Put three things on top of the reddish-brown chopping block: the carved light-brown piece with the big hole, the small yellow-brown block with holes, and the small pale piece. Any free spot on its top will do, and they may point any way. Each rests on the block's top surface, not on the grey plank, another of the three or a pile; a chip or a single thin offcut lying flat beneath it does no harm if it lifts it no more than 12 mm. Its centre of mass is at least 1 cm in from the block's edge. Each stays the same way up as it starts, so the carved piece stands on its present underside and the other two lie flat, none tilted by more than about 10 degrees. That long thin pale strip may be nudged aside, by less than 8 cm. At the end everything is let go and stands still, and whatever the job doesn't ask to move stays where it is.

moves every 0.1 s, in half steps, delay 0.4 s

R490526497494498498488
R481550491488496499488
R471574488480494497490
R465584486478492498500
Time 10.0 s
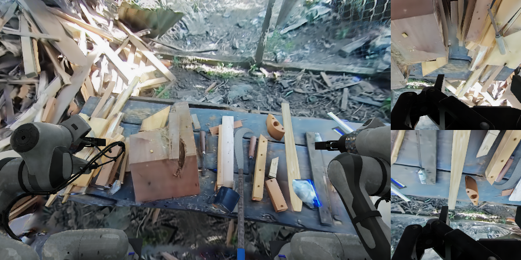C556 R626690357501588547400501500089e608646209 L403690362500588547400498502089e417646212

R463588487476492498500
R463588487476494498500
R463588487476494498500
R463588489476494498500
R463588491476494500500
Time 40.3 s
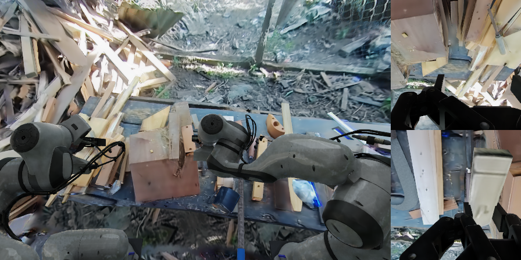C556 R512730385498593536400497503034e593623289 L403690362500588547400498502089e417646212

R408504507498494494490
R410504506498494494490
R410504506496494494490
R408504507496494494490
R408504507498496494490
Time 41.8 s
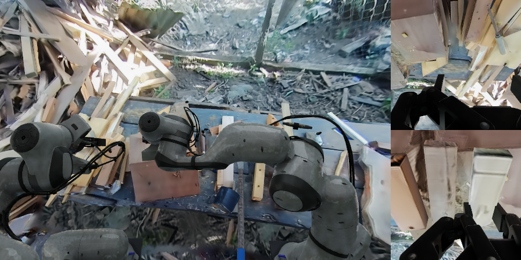C556 R459729385494594535400497491034e568645311 L403690362500588547400498502089e417646212

R425534515498490494490
R445546516498492494490
R463550517498494494490
R481532515498496494490
R495524514500498494490
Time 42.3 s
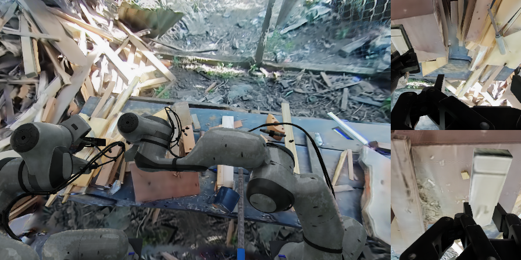C556 R441731385493594535401498487034e556658313 L403690362500588547400498502089e417646212

R503518510500498494490
R507516508500498494490
R508516505500496494490
R506516506
R506514506
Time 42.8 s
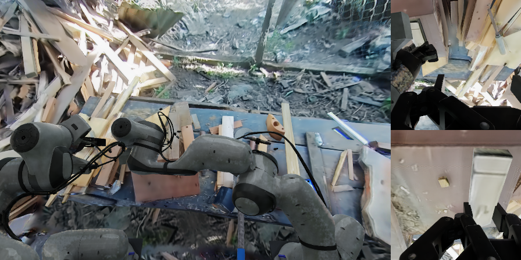C556 R436740386493594534401498486034e549669314 L403690362500588547400498502089e417646212

R504514506
R504514506
R504510506
R504504506
R506500504
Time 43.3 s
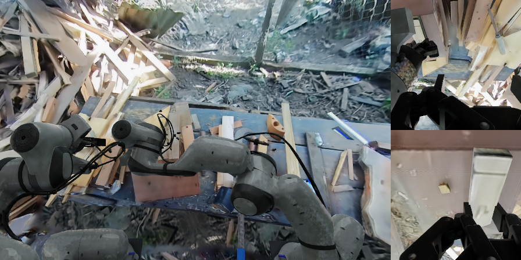C556 R436743386494594534401499486034e548670314 L403690362500588547400498502089e417646212

R506500504
R506500504
R506500504
R506500504
R506500504
R504500504
R504500504
R504500502
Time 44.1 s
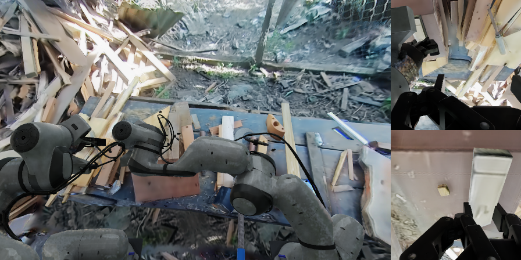C556 R436744387494594534401499485034e548671315 L403690362500588547400498502089e417646212

R504500502
hold
hold
R502502500498502500515
R502502498498502500515
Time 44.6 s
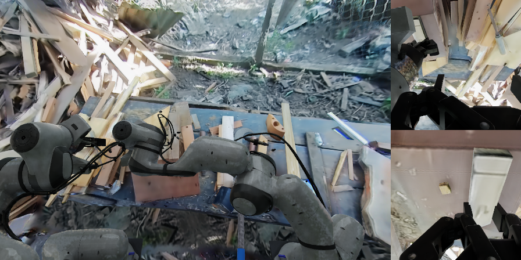C556 R436744387495594534401500484034e548671315 L403690362500588547400498502089e417646212

R502502498498502500515
R500500498498502500509
R498498498
R496498496
R494498496
R496500494
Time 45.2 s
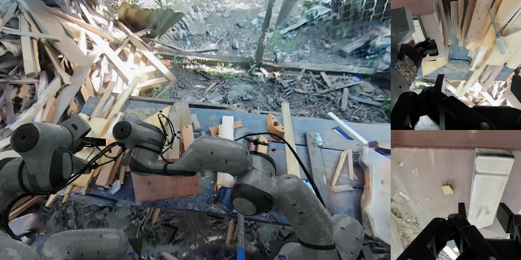C556 R437745387496594534401501484049e548671315 L403690362500588547400498502089e417646212

R496500494
R496500494
R498500494
R498482496
R500466496
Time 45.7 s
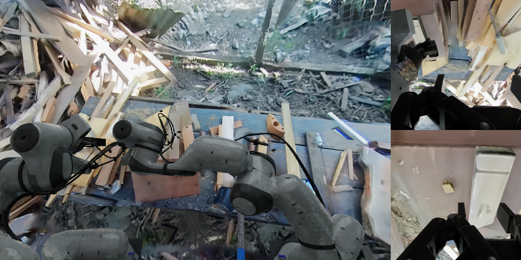C556 R437745388496594534401501485049e548671315 L403690362500588547400498502089e417646212

R508440495
R518420493
R542416497500496500500
R564418499
R593442505498494496500
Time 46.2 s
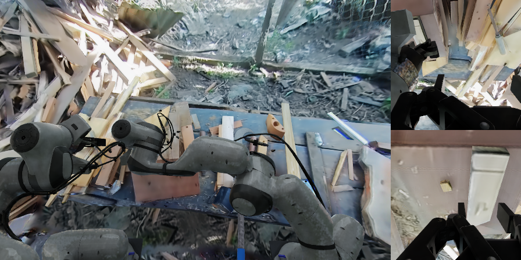C556 R436742387495594534401500486049e549670314 L403690362500588547400498502089e417646212

R613466510496492494500
R623486511496490496523
R627498511498490496523
R629502509498490496521
R631502503498490496512
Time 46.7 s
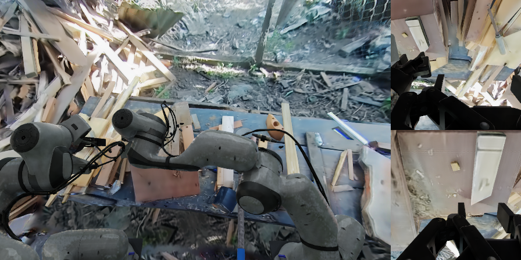C556 R443729390494594533401499485049e554662315 L403690362500588547400498502089e417646212

R628500501498490498500
R628500501498492498500
R628500501500492498500
R628500501500492498500
R628502499500492498500
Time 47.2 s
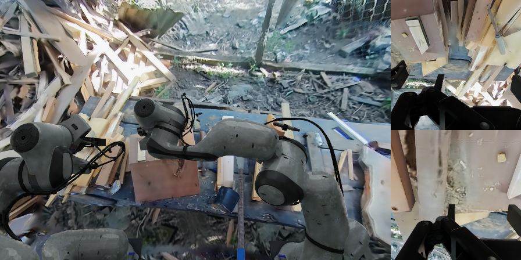C556 R460728396494595531402500481073e567649316 L403690362500588547400498502089e417646212

R626502499498492498500
R626502501498492498500
R624504501500492498500
R624506501500492500500
R622508499500492500500
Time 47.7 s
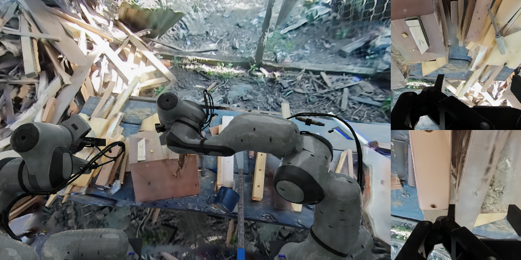C556 R479728401494596529402500478073e577640314 L403690362500588547400498502089e417646212

R622510499500492500500
R622510501500492498500
R622512501500492498500
R620512501500492500500
R620514501500492500500
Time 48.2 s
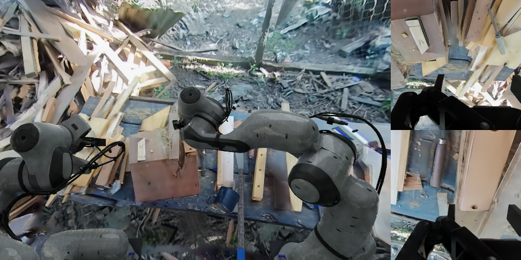C556 R497730405493596527403500475073e586635311 L403690362500588547400498502089e417646212

R621516503500492500500
R621518503502494498500
R621518503502494498500
R619520503502494498500
R616520502502494500500
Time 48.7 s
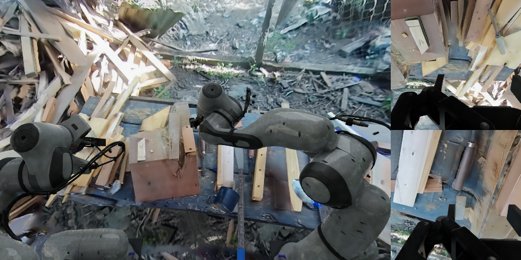C556 R515732410492597524404500471073e592631309 L403690362500588547400498502089e417646212

R617520504502494500500
R617520504502494500500
R617520504502494498500
R616520502502494498500
R614520502502494498500
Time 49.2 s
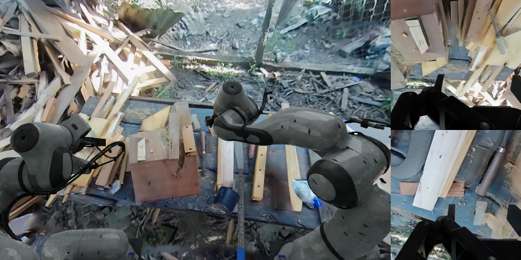C556 R532736415492597522405500468073e597630308 L403690362500588547400498502089e417646212

R614520502
R612520502502494498500
R612520502
R611520504502494500500
R611522504500494500500
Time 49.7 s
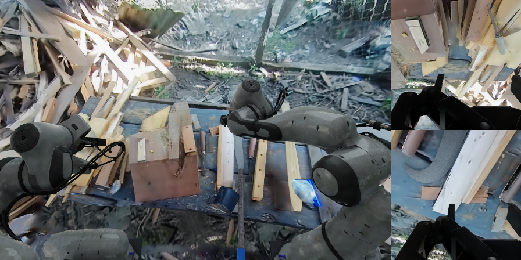C556 R550740419492598520407500464073e602629308 L403690362500588547400498502089e417646212

R609524506
R607526508500494500500
R605530508
R603532511500494500500
R603530515
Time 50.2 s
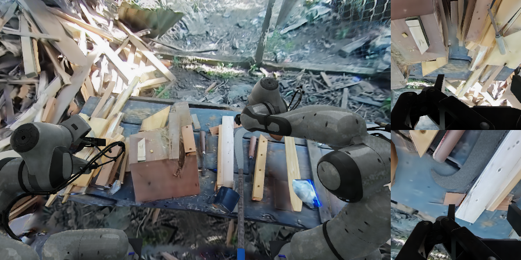C556 R569743423492598519408500461073e606630309 L403690362500588547400498502089e417646212

R601530517502494500500
R602528521502494500500
R600526523502494500500
R594526523500494500500
R584524522
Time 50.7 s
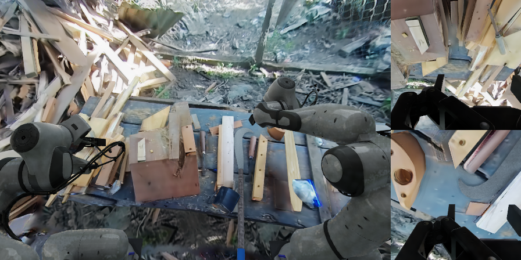C556 R587748426492598517409500458073e611631312 L403690362500588547400498502089e417646212

R571520517
R549514509
R542512505
R538508501500498500500
R538508499
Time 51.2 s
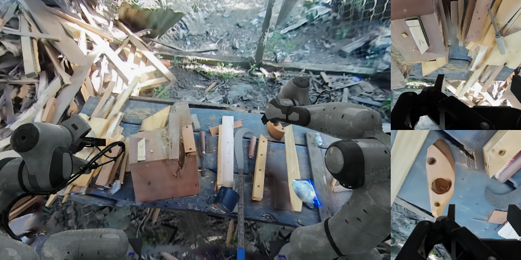C556 R603752431492598516410500456073e615634315 L403690362500588547400498502089e417646212

R538508499
R536508497498498500500
R534508498
R534508498
R534508498
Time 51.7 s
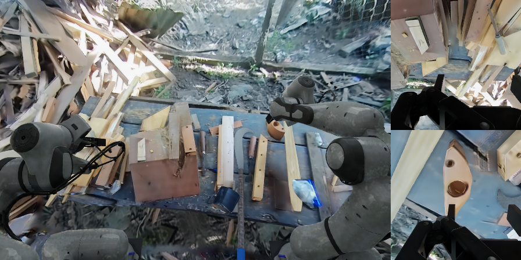C556 R608754433492598516411500455073e617635317 L403690362500588547400498502089e417646212

R528506494
R524504492
R517504491
R515502491
R515502491
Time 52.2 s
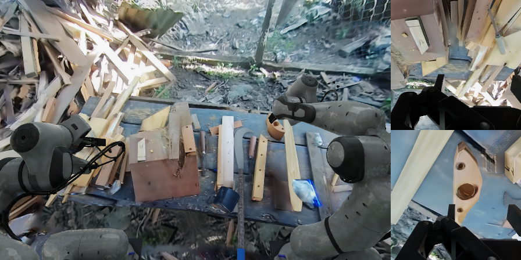C556 R611754434492598516411500454073e619636318 L403690362500588547400498502089e417646212

R515502491
R513502491
R509502491
R505502492
R499502492
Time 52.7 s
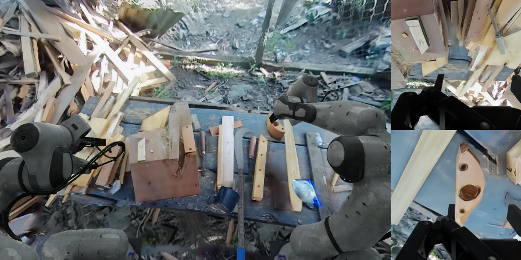C556 R612755434492598516411500454073e619636319 L403690362500588547400498502089e417646212

R499502492
R498500494
R500498496
R500496498
R500496498
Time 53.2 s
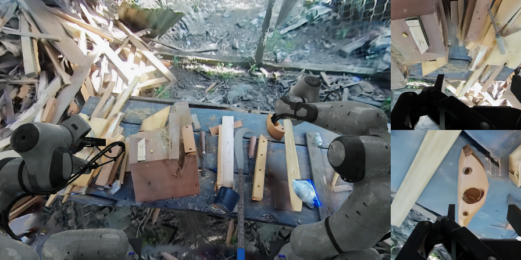C556 R614755433492598515411499454073e620636318 L403690362500588547400498502089e417646212

R500496500
R500496500
R500496500
R500496500
hold
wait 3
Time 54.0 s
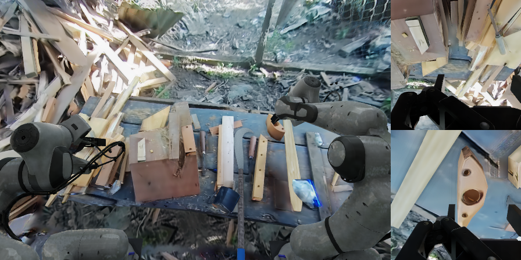C556 R613755432492599515411500454073e619636318 L403690362500588547400498502089e417646212

hold
R502522506
R505544512
R505562516
R503572520
R502570522
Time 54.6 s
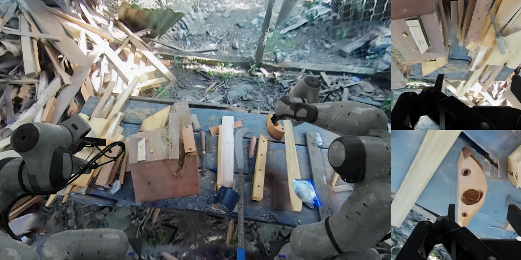C556 R613755432492598516411500454073e620636318 L403690362500588547400498502089e417646212

R500562522
R500550522
R500540522
R502532522
R502530522
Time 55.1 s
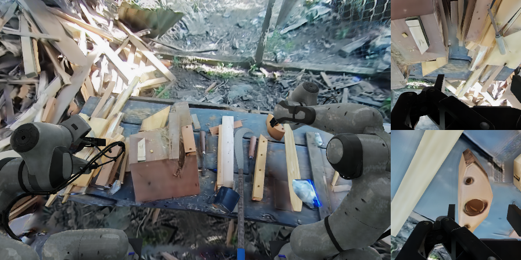C556 R614764432491598516411499455073e620639322 L403690362500588547400498502089e417646212

R503530520
R503532520
R503532518
R503526518
R503520518
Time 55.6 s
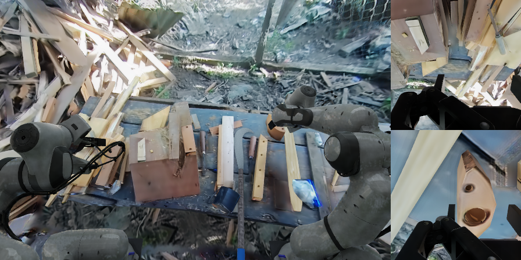C556 R613769432490598516411498455073e621641324 L403690362500588547400498502089e417646212

R503516518
R503514520
R503512518500498496460
R503510514500500498460
R501506510500502498460
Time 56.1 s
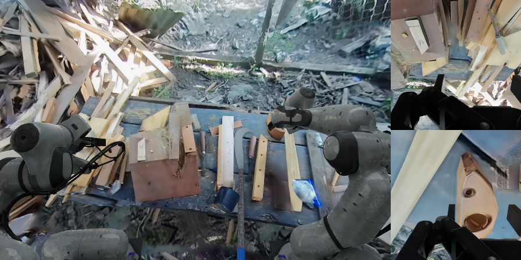C556 R613771432490598516411498455073e621643325 L403690362500588547400498502089e417646212

R500502504500502500460
R500498500498502500460
R498498498498502500460
R498498496498500500460
R498498496498500500460
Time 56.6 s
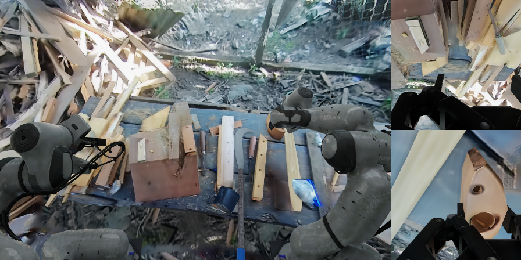C556 R614773435492598516411500454047e621644327 L403690362500588547400498502089e417646212

R500498496
R500498496
R500498496
hold
hold
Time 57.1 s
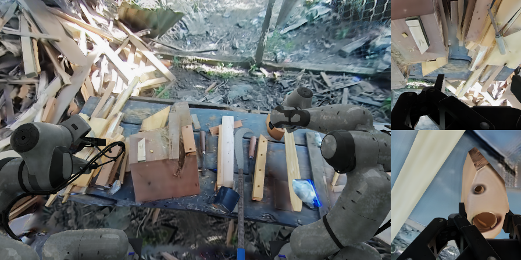C556 R614773435492598516411500454047e621644327 L403690362500588547400498502089e417646212

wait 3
R500474498
R500452498
R498422498
R498400498
R490388495
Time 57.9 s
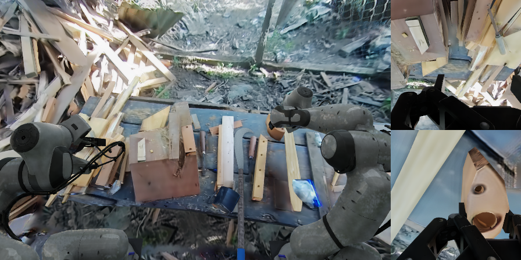C556 R614773435492599515411500454047e621644327 L403690362500588547400498502089e417646212

R481386489
R461398481
R444410476502506504490
R426430471502508504490
R415444464502508504490
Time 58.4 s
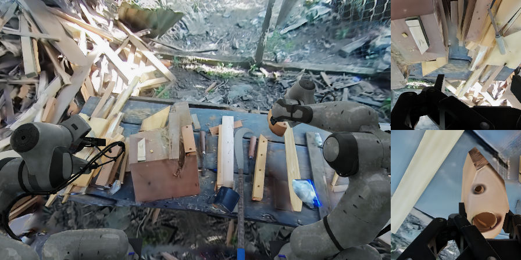C556 R613759436494599514412501453047e619640322 L403690362500588547400498502089e417646212

R409456458500508504490
R409460456500508504490
R411462456500508504490
R413460458502508504490
R415460458502508504490
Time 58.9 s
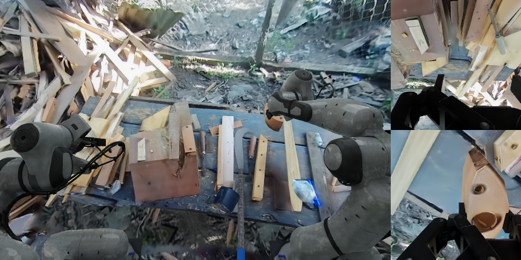C556 R601747434494599515411501455047e615634316 L403690362500588547400498502089e417646212

R417460458502508502490
R417460458502508502490
R417460458502508502490
R419460458502508500490
R421462460502506500490
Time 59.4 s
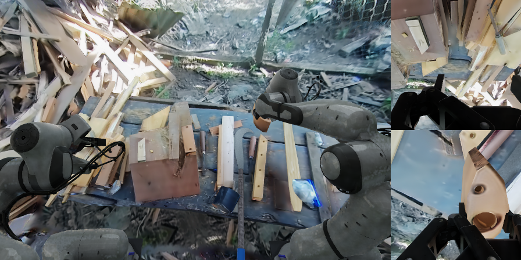C556 R583741429493599515409500459047e609631312 L403690362500588547400498502089e417646212

R423462461502506500490
R423462463502506498490
R423462465502506498490
R423460467502506498490
R422460472502506500490
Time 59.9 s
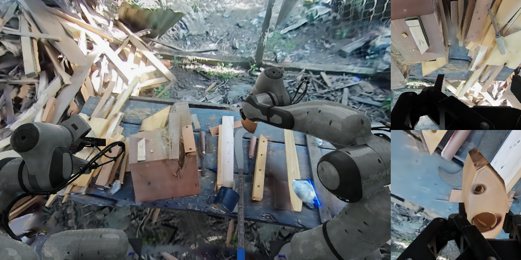C556 R565735424493599515407499462047e605629308 L403690362500588547400498502089e417646212

R420458476502506500490
R420460478502506500490
R418460478502506498490
R416462480502506498490
R414464480502506500490
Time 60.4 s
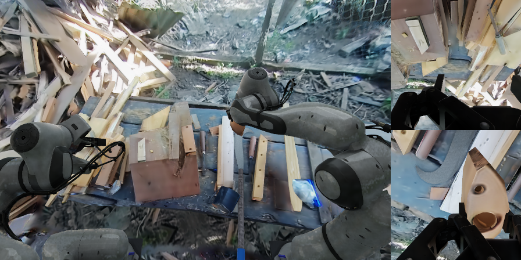C556 R549730418493599515406499466047e601628305 L403690362500588547400498502089e417646212

R412468482502506500490
R413472484502506500490
R411478486502506500490
R407482487502506502490
R405484489500506502490
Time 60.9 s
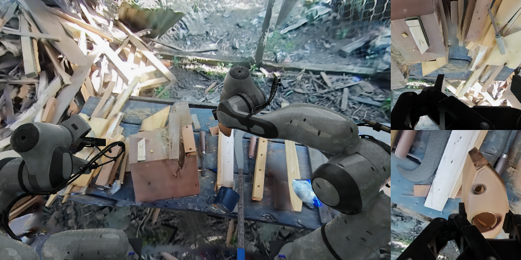C556 R533723412495599516405500469047e597628304 L403690362500588547400498502089e417646212

R403486489500506502490
R401488489
R401490489500506502490
R399492489
R399494489500506502490
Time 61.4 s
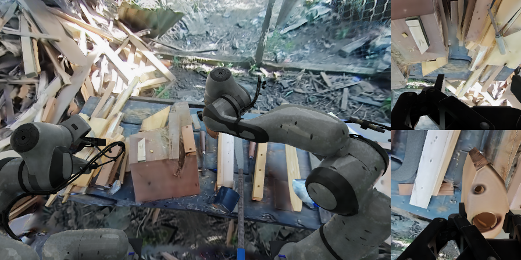C556 R517719407496599517404501473047e592629305 L403690362500588547400498502089e417646212

R397496489
R397498489500506502490
R397500489
R395500490498506502490
R395500490
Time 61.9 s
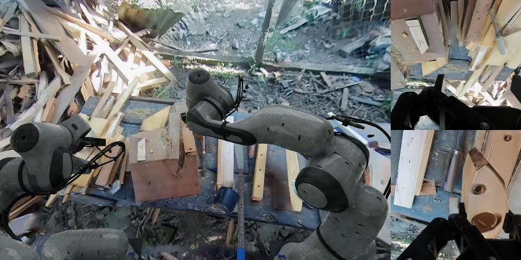C556 R500718403497598517403501476047e586633308 L403690362500588547400498502089e417646212

R395500492498506502490
R395502492
R393502492500506502490
R393510492
R395516492500506502490
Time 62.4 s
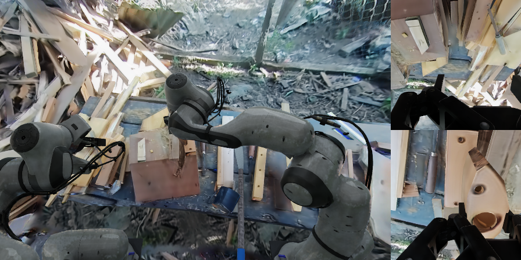C556 R482717398497599517402501480047e577639312 L403690362500588547400498502089e417646212

R422514500
R438530504
R455540509
R463546509
R471534508
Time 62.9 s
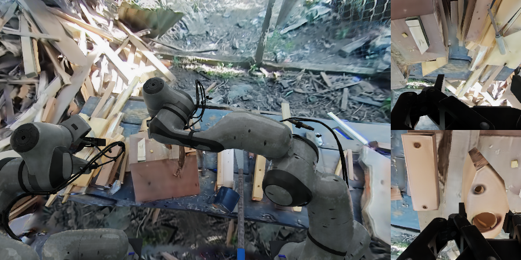C556 R465719393498599517401501483047e567648315 L403690362500588547400498502089e417646212

R474530508
R479526510
R483524509
R483524509
R485522509
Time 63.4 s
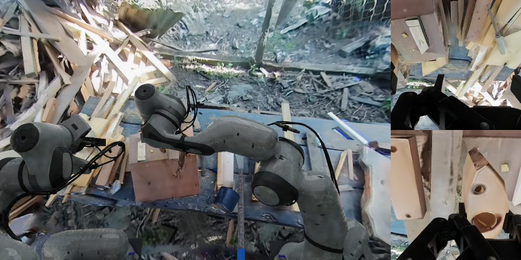C556 R461726393499599516401502485047e562654317 L403690362500588547400498502089e417646212

R484522507
R486522507
R486522505
R488518505
R490512503
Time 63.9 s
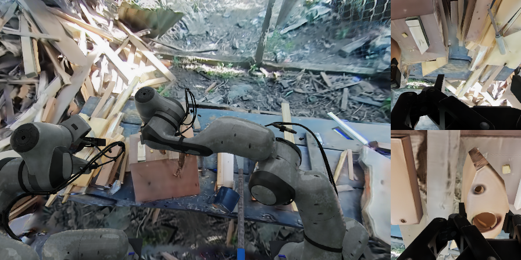C556 R460730393499599515401501485047e561656318 L403690362500588547400498502089e417646212

R490508503
R490504503
R492504503
R492504503
R494504500
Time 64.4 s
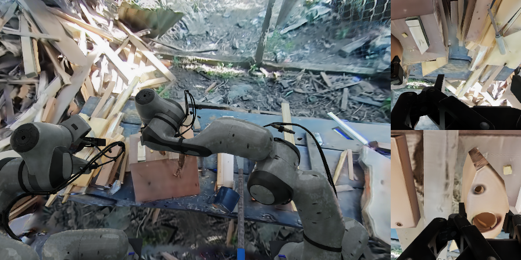C556 R460732393499599515401501485047e561657318 L403690362500588547400498502089e417646212

R498504500
hold
hold
hold
hold
